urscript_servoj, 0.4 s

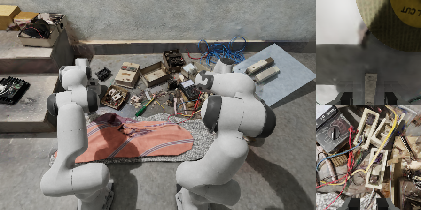R joints -21 11 8 -124 -2 135 43, 541 -388 208, 0 0 -100, -18 -98 0, 17. L joints 9 61 7 -68 1 99 56, 619 440 26, -50 -1 -87, 5 -100 -2, 36. Camera -179 -43 1141, 56 -1 -83, 2 -100 3
servoj([-0.3689, 0.1915, 0.1362, -2.1721, -0.0301, 2.3557, 0.7558]) # right
rq_move(200) # right
servoj([0.1652, 1.0575, 0.1252, -1.1830, 0.0094, 1.7283, 0.9809]) # left
rq_move(138) # left

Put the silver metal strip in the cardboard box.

servoj([-0.3667, 0.1908, 0.1369, -2.1718, -0.0300, 2.3549, 0.7561]) # right
rq_move(194) # right
servoj([0.1736, 1.0762, 0.1237, -1.1505, -0.0046, 1.7054, 0.9995]) # left
rq_move(137) # left
